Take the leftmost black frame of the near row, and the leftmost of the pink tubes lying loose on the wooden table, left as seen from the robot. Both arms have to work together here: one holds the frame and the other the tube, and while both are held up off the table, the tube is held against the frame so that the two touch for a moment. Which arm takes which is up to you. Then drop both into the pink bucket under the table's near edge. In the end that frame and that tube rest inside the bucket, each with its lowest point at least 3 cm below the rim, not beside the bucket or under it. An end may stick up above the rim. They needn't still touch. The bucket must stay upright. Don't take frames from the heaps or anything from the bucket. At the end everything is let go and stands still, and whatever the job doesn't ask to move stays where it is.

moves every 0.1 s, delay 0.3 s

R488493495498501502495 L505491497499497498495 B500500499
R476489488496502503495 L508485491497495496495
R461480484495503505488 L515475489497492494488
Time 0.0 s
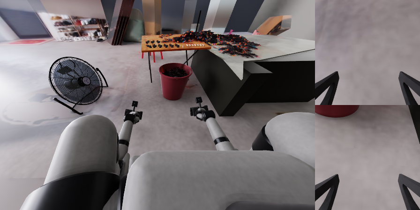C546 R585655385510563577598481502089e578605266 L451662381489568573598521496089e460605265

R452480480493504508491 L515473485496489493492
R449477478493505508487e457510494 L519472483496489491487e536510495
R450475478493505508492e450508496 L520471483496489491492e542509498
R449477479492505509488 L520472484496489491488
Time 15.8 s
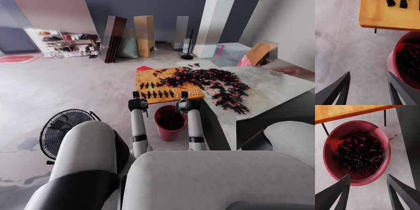C546 R547634368505580560600499492054e548609263 L467634370485578561597500524055e486609266

B520498498
B519498499
B519498499
B519498499
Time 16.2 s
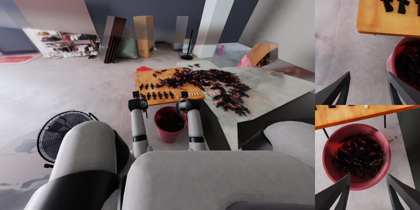C546 R547634368505580560600499492054e548609263 L467634370485578561597500524055e486609265

B519499498
B519499498
B519499498
B519499498
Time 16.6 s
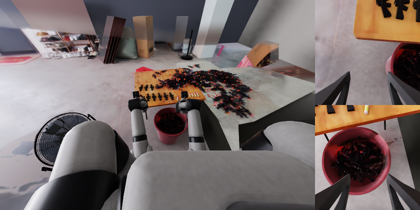C546 R547634368505580560600499492054e548609263 L467634370485578561597500524055e486609266

B520498498
B520498498
B520498499
B519498499
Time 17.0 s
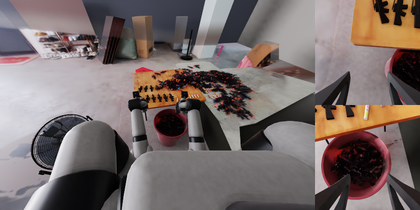C546 R547634368505580560600499492054e548609263 L467634370485578561597500524055e486609266

B519499499
B519499498
B519499498
B519498498
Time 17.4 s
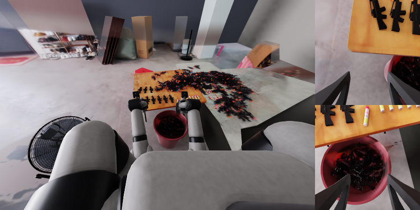C546 R547634368505580560600499492054e548609263 L467634370485578561597500524055e486609266

B519498498
B519498499
B520499499
B520499498
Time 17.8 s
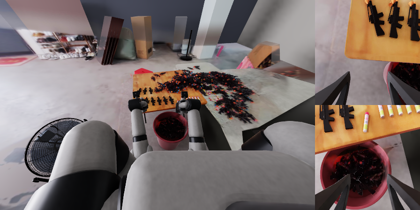C546 R547634368505580560600499492054e548609263 L467634370485578561597500524055e486609266

B520499498
B520498498
B519498499
B519498499
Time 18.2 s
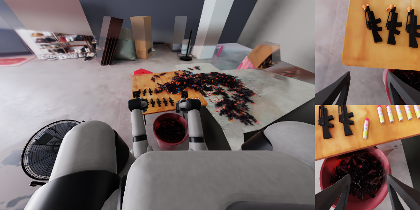C546 R547634368505580560600499492054e548609263 L467634370485578561597500524055e486609265

B519499498
B519499498
B519499498
B519498498
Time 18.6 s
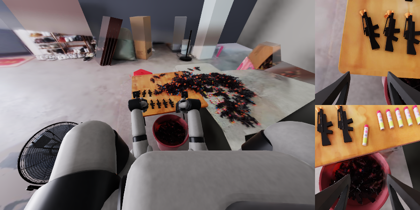C546 R547634368505580560600499492054e548609263 L467634370485578561597500524055e486609266

B519498499
B519498499
B520499498
B520499498
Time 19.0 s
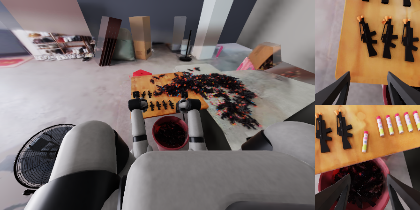C546 R547634368505580560600499492054e548609263 L467634370485578561597500524055e486609266

B520499498
B519498498
B514498499
B509498500
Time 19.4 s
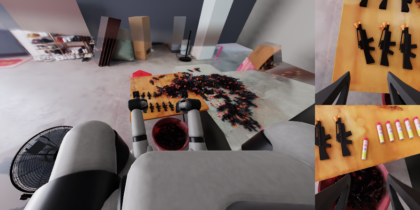C546 R547634368505580560600499492054e548609263 L467634370485578561597500524055e486609265

hold
hold
hold
hold
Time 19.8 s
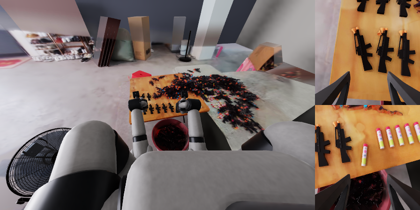C546 R547634368505580560600499492054e547609263 L467634370485578561597500524055e486609266

R499507505496501500494 L494506509497497499500
R497515509491503501494 L489513518494494498500
R497521513487504501489 L484517529492491497491
R497519517487505501493 L483513536492490497491
R497517516488505501490e477475534 L484511535492490497491e515459553
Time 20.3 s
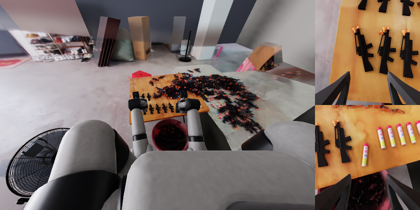C546 R546637368505582557600500492050e546607265 L466637371485581557597500526055e486607269

R496514515489504501494e477473531 L488507532494492497500e513454551
R491509513492502503493 L498503528496495496500
R493505511495501502500 L500500523497497497500
R497501507 L498496513
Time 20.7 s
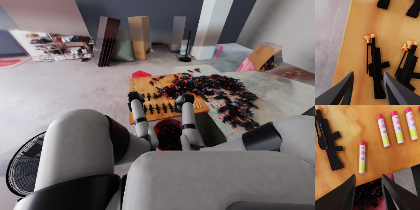C546 R546647373508591540599498485037e540601277 L456647381480588543592501540043e489596286

R499498503 L498494506
R500498501 L499495502
L499497501
L499497501
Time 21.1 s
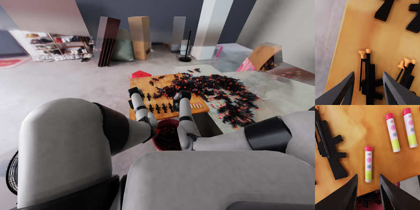C546 R544650376506594534599499484032e537595284 L456648388483591538590499543042e490585297

L499498501
L499498501
hold
hold
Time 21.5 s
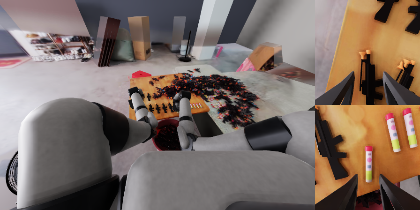C546 R544650376506594534599499484032e537595284 L456648388482591538590499543042e490584297

R501498500
hold
R501498500
R501498500
R501498500
hold
R500499500 L500502500
R500500501 L499505500
R501500501 L499506499
R500503501 L498505500500499501500e506493503
R500506500e492495501 L499504501e507492504
